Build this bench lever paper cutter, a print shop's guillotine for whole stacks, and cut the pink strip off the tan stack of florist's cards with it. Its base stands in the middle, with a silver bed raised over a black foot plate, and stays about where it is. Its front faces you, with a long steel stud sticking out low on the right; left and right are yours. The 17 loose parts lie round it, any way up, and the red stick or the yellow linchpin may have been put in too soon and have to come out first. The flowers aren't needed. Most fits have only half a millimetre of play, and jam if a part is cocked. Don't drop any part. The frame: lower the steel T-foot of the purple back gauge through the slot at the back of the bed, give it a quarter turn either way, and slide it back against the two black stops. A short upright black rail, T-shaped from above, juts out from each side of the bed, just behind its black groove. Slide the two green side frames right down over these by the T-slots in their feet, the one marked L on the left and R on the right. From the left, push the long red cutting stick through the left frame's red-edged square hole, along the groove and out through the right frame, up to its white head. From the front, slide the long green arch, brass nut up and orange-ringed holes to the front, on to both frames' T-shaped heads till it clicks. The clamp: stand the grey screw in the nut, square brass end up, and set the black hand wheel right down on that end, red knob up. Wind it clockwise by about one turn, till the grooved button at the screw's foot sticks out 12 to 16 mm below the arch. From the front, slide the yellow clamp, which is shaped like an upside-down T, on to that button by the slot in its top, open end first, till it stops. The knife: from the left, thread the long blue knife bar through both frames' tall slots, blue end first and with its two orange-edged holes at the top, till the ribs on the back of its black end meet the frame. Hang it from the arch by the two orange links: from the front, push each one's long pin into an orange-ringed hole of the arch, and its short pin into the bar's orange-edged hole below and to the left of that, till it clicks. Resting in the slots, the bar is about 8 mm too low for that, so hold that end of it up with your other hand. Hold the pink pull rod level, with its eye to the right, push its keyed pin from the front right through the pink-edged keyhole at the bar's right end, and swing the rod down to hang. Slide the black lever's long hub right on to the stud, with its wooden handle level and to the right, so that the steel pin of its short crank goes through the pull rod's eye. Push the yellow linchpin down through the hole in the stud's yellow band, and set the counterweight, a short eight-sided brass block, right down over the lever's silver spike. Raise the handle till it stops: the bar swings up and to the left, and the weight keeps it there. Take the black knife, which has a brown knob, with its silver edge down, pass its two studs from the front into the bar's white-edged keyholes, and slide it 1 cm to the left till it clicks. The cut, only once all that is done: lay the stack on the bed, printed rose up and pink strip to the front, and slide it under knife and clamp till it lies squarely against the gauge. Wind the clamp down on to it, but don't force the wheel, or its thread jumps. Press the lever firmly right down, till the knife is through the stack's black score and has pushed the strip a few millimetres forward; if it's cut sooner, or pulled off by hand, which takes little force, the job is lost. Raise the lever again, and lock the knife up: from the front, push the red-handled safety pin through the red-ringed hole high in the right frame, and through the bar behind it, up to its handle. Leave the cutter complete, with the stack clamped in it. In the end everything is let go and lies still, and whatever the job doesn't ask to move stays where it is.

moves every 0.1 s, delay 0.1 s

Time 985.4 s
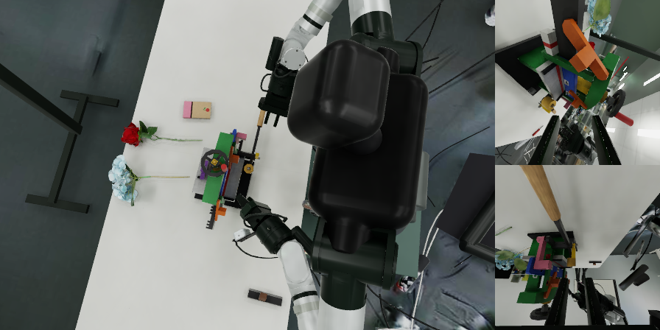C577 R521769346477572435595502469021e570679417 L498759281444541572448415507044e546702182

L500502497
hold
hold
hold
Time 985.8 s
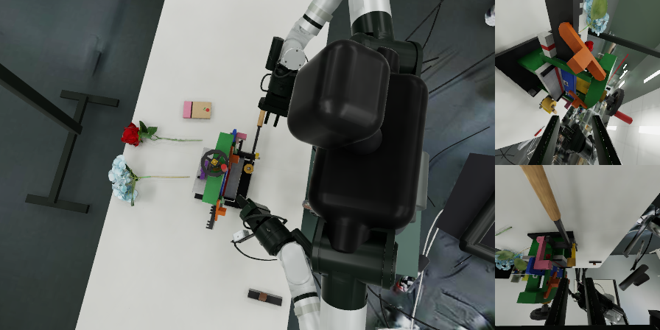C577 R521769346477572435595502469021e570679417 L498759280444541572449414509044e547702181

R499501501e500500500
R496503504502499503500e500501500
R491506509505498507500e500502500
R486508513507497511500e499502500
R482509517509495514500e499503499
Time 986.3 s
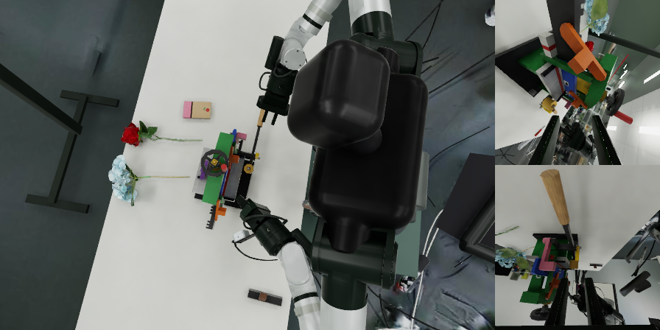C577 R519771349473574438595511471021e570679417 L498760280444541572449414509044e547702181

R478510520511493517500e498504499
R474510522513492519500e498505499
R472509524514491521500e498505499
R471506525515489523500e498505499
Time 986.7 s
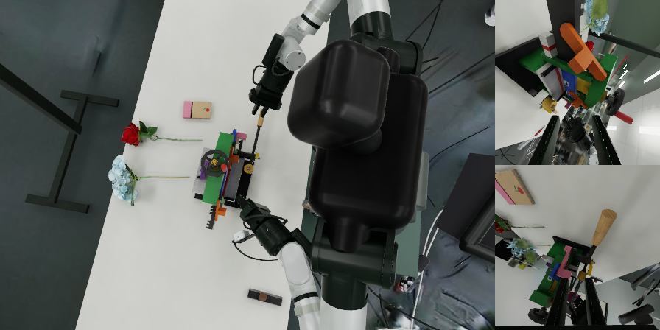C577 R509775358460575448591539486021e569680417 L498760280444541572449414509044e547702181

R470504526517487525500e497505499
R470501525519485526500e497506499
R471498522519484526500e497506498
R474495518520482527500e497506498
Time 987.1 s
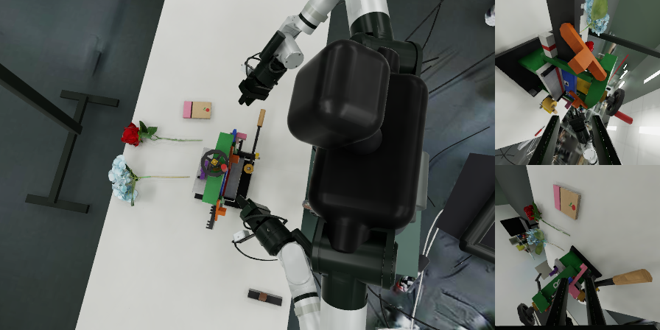C577 R497775369442569457570569518021e568682416 L498760280444541572449414509044e547702181

R477493514521479527500e497507498
R481492511520479526500e497507498
R485491507520477526500e496507498
R490492501520476526500e496507498
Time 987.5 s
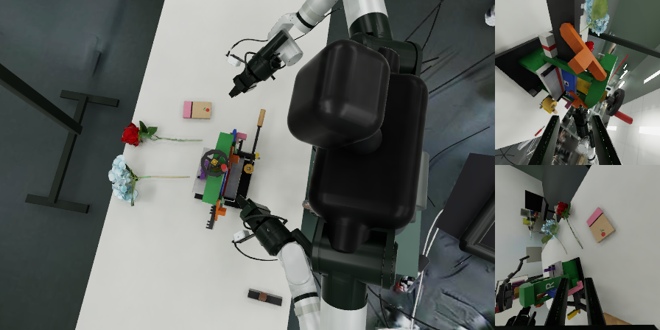C577 R488772375430557457528577557021e567685415 L498760280444541572449414509044e547702181

R496494497520475525500e496508497
R502497494519474523500e496507497
R508499493518473521500e496507497
R513502491517472520500e496506497
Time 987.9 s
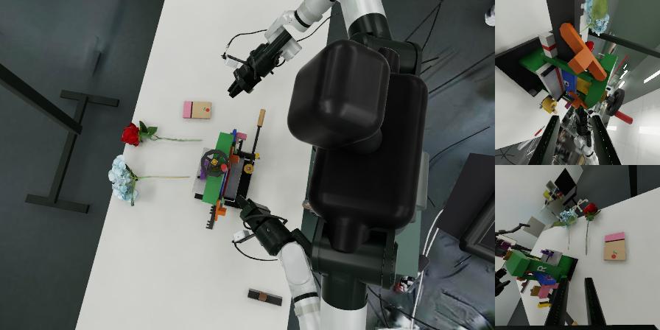C577 R487769374430546444475558578021e566687415 L498760280444541572449414509044e547702181

R517505491515473518500e495506497
R521507491514473516500e496506497
R525509492513474514500e497505498
R526510494511475513500e497505498
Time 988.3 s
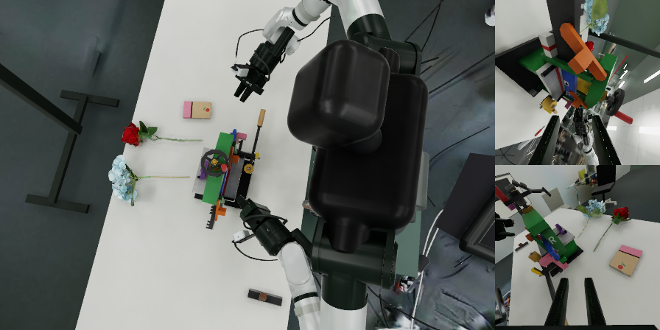C577 R495771370445544429433528569021e564689414 L498760280444541572449414509044e547702181

R528511496510476511500e496505498
R527512498509478509500e497504498
R526511500507480507500e497504498
R524510501506482505500e497504498
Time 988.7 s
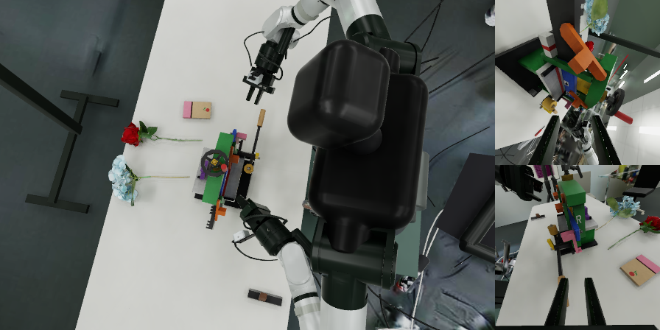C577 R507776369464548420411508544021e563691413 L498760280444541572449414509044e547702181

R521509502505485504500e498503498
R517507502503488503500e498503499
R512505501502492502500e498502499
R507503500501495501500e499501499
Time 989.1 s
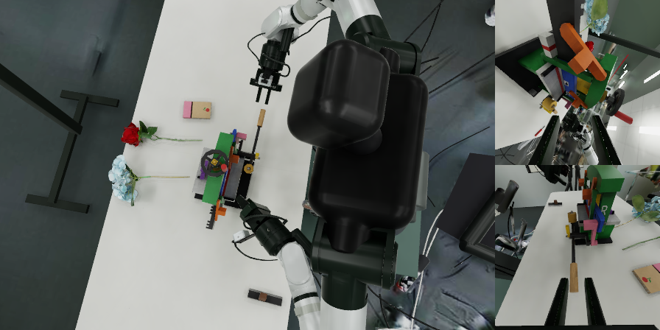C577 R515779370478552417403501526021e562692412 L498760280444541572449414509044e547702181

R503501499e500501500
hold
hold
hold
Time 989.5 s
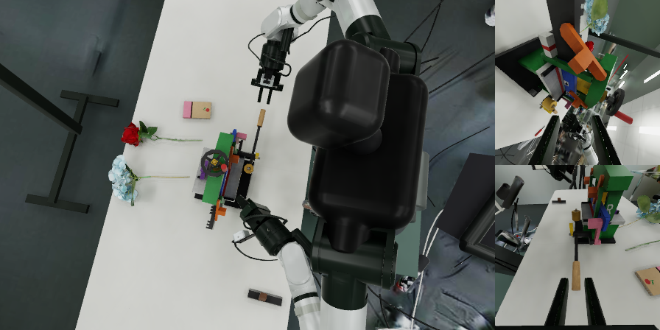C577 R516780371480552417403500523021e562692412 L498760280444541572449414509044e547702181

hold
R500508499500500500512
R500515500500500500512
R501523499500500500507
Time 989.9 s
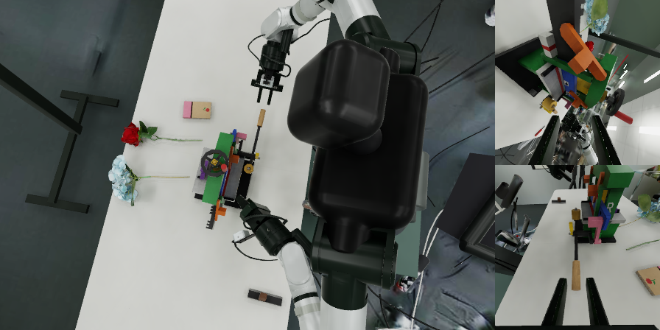C577 R516781370480552417403500523029e561694411 L498760280444541572449414509044e547702181

R501529499
R501524498
R501517497
R501508499
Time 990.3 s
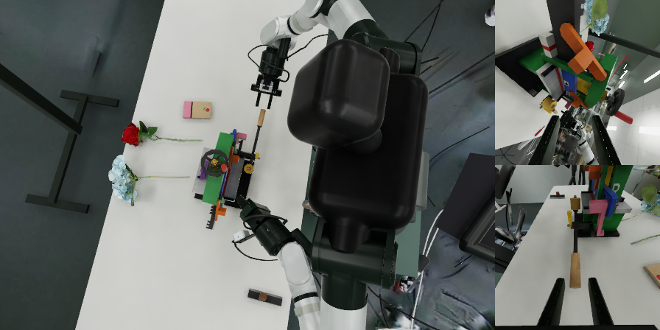C577 R516791370480552417403500523032e559703407 L498760280444541572449414509044e547702181

R501503499
hold
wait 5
R499504493
R499508486
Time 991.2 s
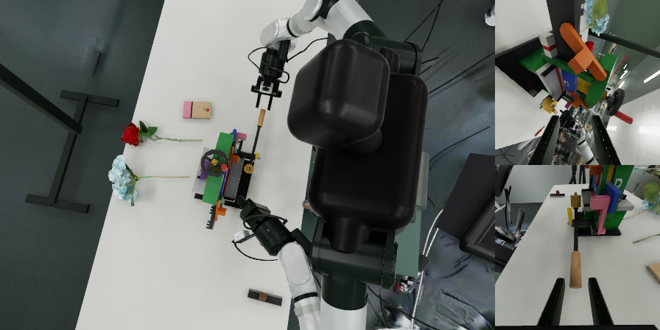C577 R516792370480552417403500523032e558705405 L498760280444541572449414509044e547702181

R497511481
R497512480
R497510484
R497507489
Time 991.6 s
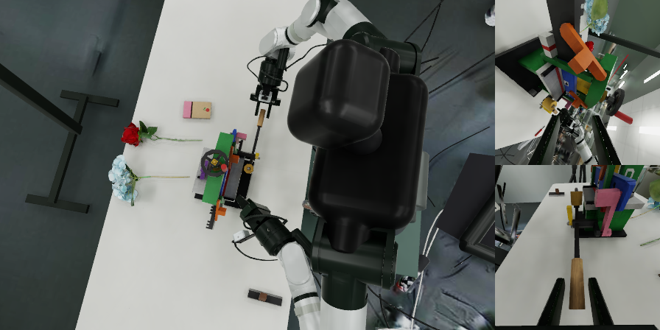C577 R515797363480552417403500523032e558708403 L498760280444541572449414509044e547702181

R498503495
R498501498
R499500500501500500467
R499500501501500500467
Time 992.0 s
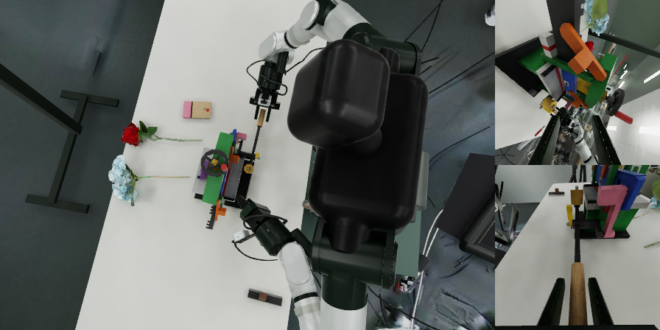C577 R515798361480552417403500523026e557709402 L498760280444541572449414509045e547702181

R499499501501500500480
R500499501500500499480
R500500501500500499480
hold
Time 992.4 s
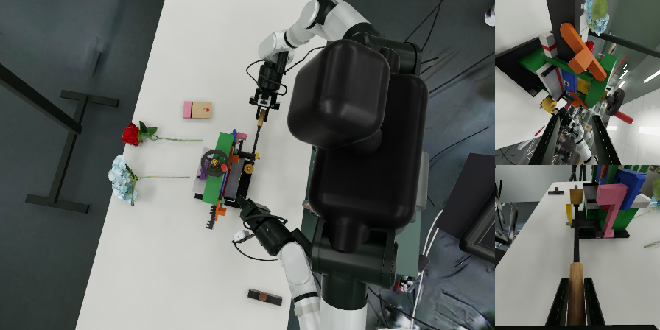C577 R515798361481553417403500523020e557708402 L498760280444541572449414509045e547702181

hold
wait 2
R500496500503500500490
R500492500506500499490
R500490500507500499490
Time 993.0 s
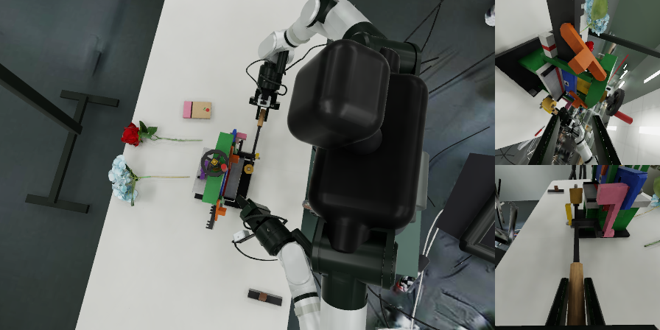C577 R515797361481555419403500523020e557706404 L498760280444541572449414509045e547702181

R499492500504500499490
R499492500504500499490
R499490499506499499490
R499489499507499499490
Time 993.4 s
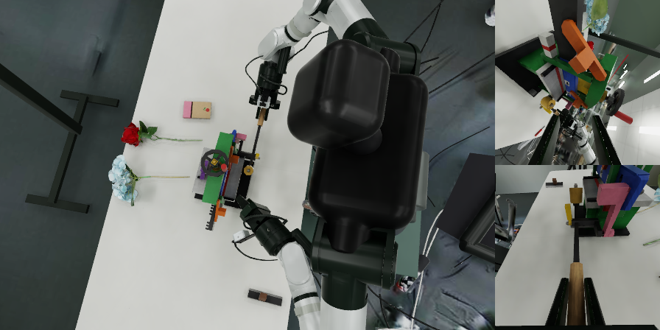C577 R515794361482562423403501523020e558700408 L498760280444541572449414509045e547702181

R499491499505500500490
R499492499505500500490
R499490498506500499490
R499489498506499499490
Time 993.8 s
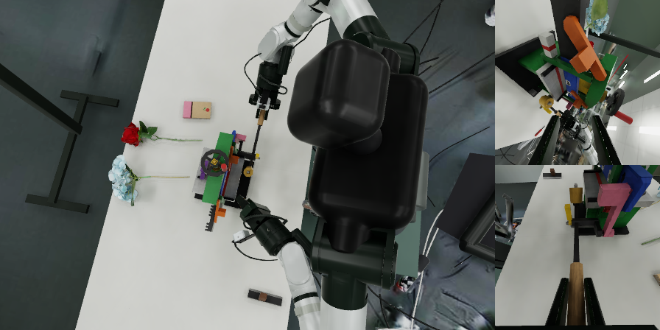C577 R515791360483568429403500523020e557693411 L498760280444541572449414509045e547702181

R499491499505499499490
R499491498505500499490
R499490498506500499490
R498490497506499499490
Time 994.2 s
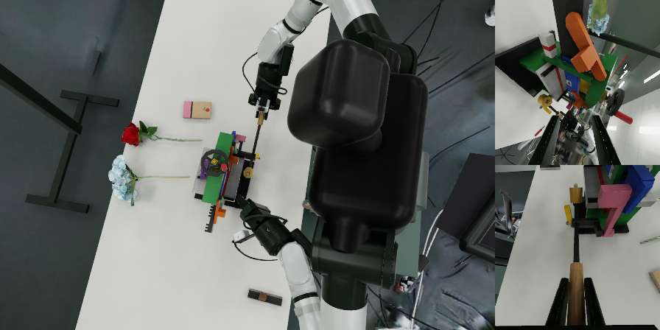C577 R515788359485574435403501524020e555686413 L498760280444541572449414509045e547702181

R498492498505499500490
R498492498505499500490
R499490497506500499490
R498489496506500499490
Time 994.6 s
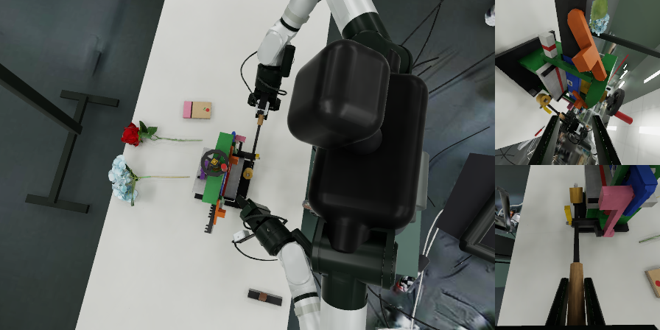C577 R514785359486580441403501523020e551680413 L498760280444541572449414509045e547702181

R498491497505499500490
R498491497505499500490
R498491496506499499490e485483495
R497490496507499499490e490486496
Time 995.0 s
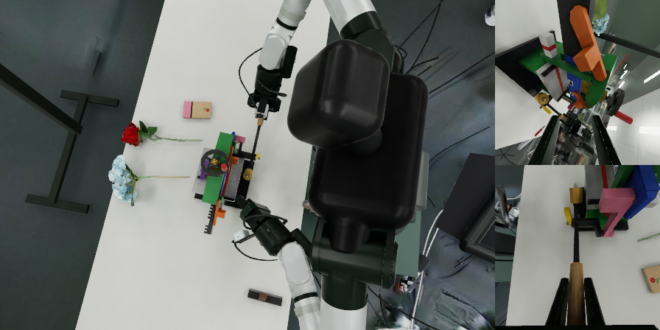C577 R514782357488585448403501524020e546673412 L498760280444541572449414509045e547702181

R498492497505499500490
R498492496505499500490
R498491495506499499490
R498491495506499499490
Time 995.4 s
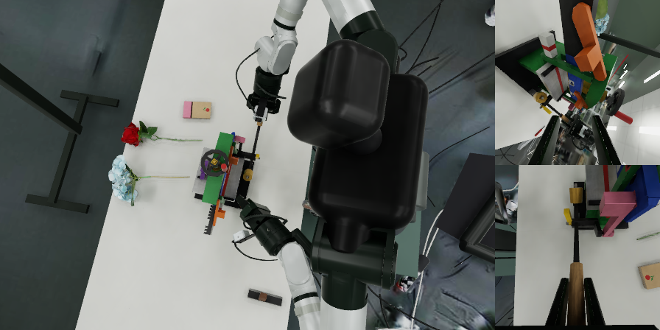C577 R514779356490589455403501524020e543670411 L498760280444541572449414509045e547702181

R498493496504499500490
R498493495505499500490e506504503
R498492494506500499490e507506503
R499492494506500499490
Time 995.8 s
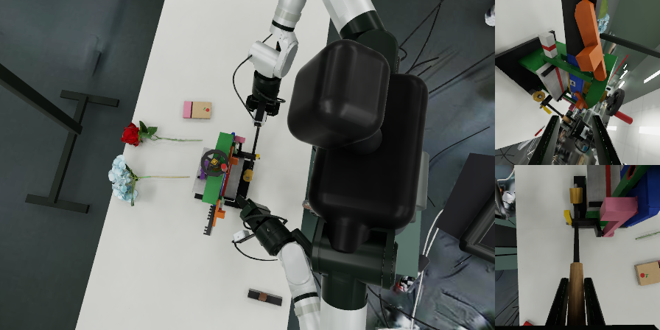C577 R513776354491592463403500523020e542669410 L498760280444541572449414509045e547702181

R499493495504500499490
R498493495504500499490
R498492494506500499490e501508500
R498492493507499499490e500510499
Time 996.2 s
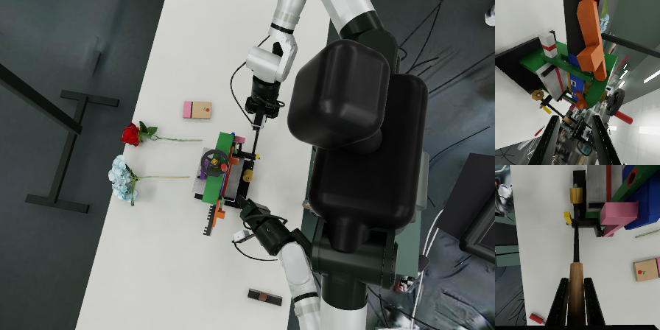C577 R513774352493595470403500523020e542670410 L498760280444541572449414509045e547702181

R499494495504500499490
R498494495504500499490
R498493493506500499490
R498492492507499499490
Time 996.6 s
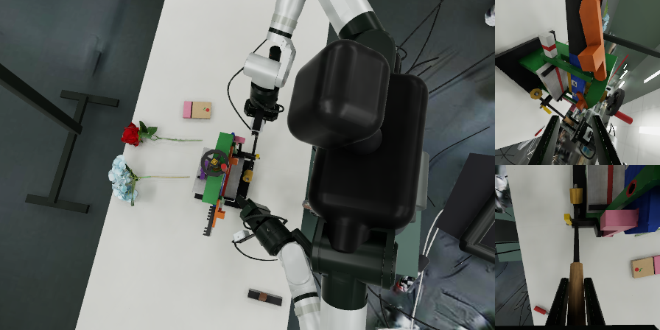C577 R512772350495597478403500524020e540672409 L498760280444541572449414509045e547702181

R498494494505499499490
R498497497
R499498499
hold
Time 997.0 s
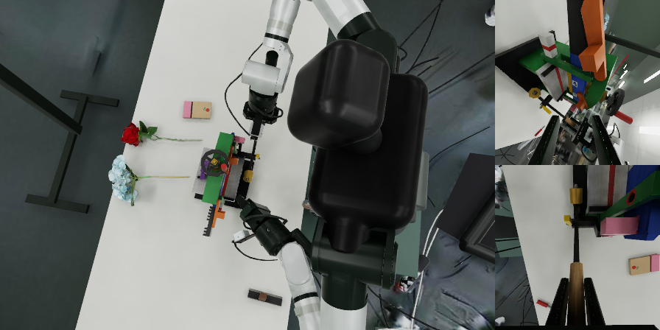C577 R512770349496599483403500523020e536672407 L498760280444541572449414509045e547702181

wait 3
R499498498
R499498498501500500490
R499498497502500500490
R499498497502500500490
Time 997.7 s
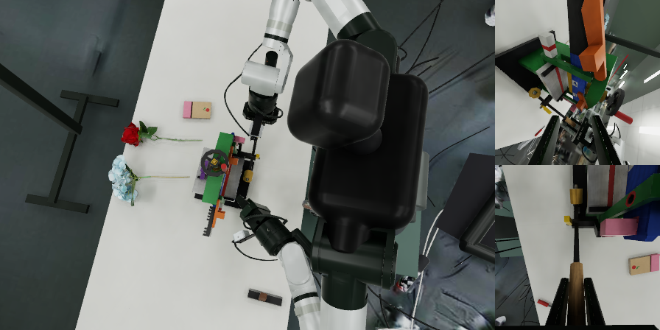C577 R512770348497599484403500523020e536672407 L498760280444541572449414509045e547702181

R499498498502500500490
R499498498
R499498498502500500490
R499498497
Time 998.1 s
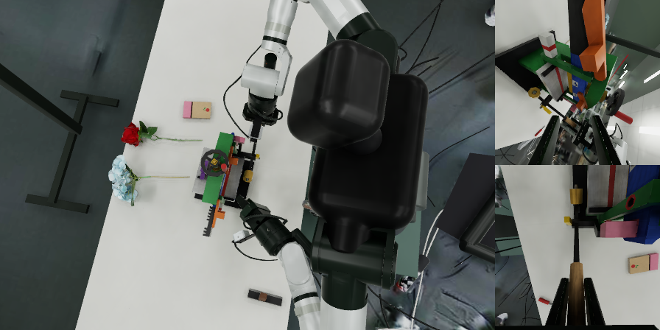C577 R512769348497599487403500523020e534673405 L498760280444541572449414509045e547702181

R499498497502499500490
R499498497502500499490
R499498497502500499490
R499497497
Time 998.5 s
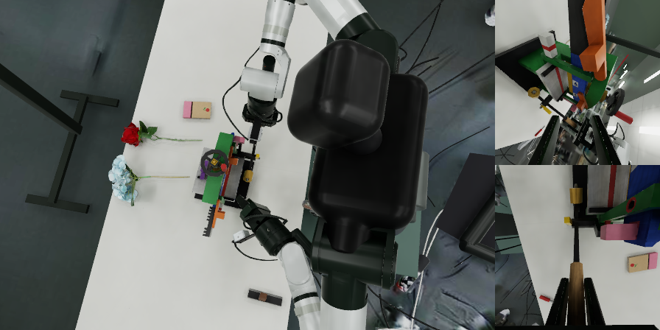C577 R511768347498599490403500523020e532673404 L498760280444541572449414509045e547702181

R499497497501500500490
R500500500
hold
hold
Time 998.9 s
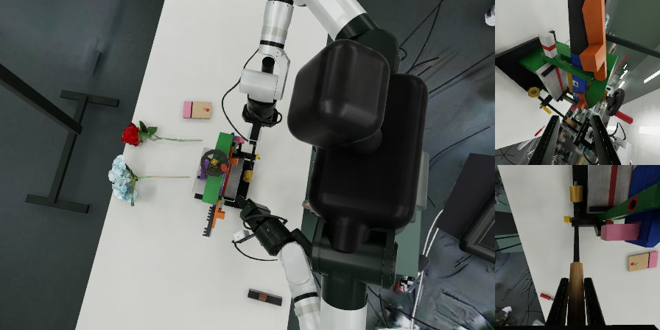C577 R512768347499600492403501523020e531673403 L498760280444541572449414509045e547702181

hold
R500500499500500500514
R500500499500500500512
R500500499500500500510
hold
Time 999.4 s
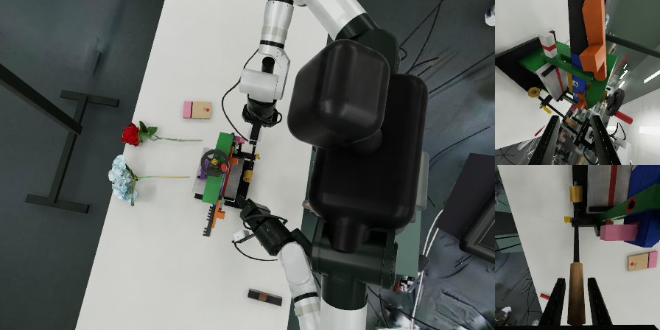C577 R511768347498600492403500523030e531673403 L498760280444541572449414509045e547702181

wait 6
R500491501 L502503494495502501494
R500483502 L505506488491503503494
R497473503499499501500 L508511477484506504500
R496467503 L512516468478509505500
